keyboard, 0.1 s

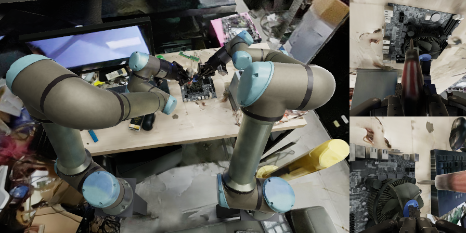R 116 880 707, -66 74 -11, -74 -67 -12, 0. L 66 799 646, 69 66 30, -35 -5 94, 29. Camera 967, 0 88 47, 100 0 0

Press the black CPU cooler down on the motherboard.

L> f1 x29
